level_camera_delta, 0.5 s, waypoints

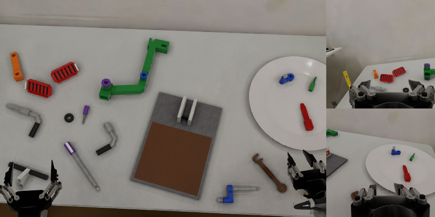R 356 996 324, -7 57 82, 98 -10 15, 42. L -312 904 271, -15 25 96, 98 18 11, 89. Camera 1092, 0 91 42, 100 0 0

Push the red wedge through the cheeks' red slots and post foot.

R581536564466507507496
